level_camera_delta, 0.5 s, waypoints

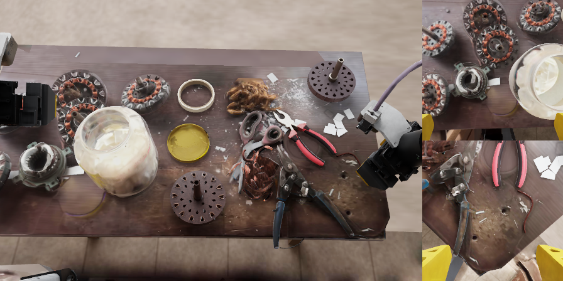R 305 633 288, -27 93 26, 71 0 71, 67. L -317 497 319, 0 88 47, 100 2 -3, 94. Camera 808, 0 89 46, 100 1 0

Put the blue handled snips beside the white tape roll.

R433605499498440499487
